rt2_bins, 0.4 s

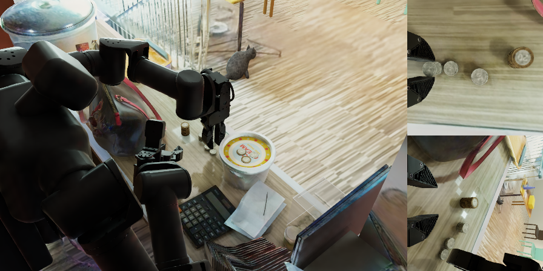R 355 76 68, 67 55 -50, 64 -77 0, 39. L 494 31 50, 1 0 -100, 100 0 1, 22. Camera -88 -688 936, 44 59 -68, 79 -61 -1

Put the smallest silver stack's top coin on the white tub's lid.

0 128 128 128 128 128 128 157 130 121 167 125 125 121 211
